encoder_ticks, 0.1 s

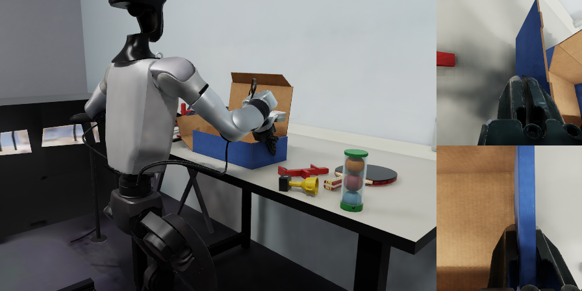R joints -43 -33 8 7 106 75 -74, 332 -155 37, 47 2 -88, 3 -100 -1, 9. L joints 6 52 24 -12 -103 48 10, 286 232 84, 81 -37 -46, 3 -75 66, 2. Camera -491 -902 317, 62 75 -23, 77 -64 0
1562,1675,2140,2123,3256,2902,1210,9,2119,2644,2325,1911,876,2593,2160,2

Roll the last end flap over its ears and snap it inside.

1562,1675,2140,2123,3256,2902,1210,0,2119,2549,2368,1894,816,2618,2175,15
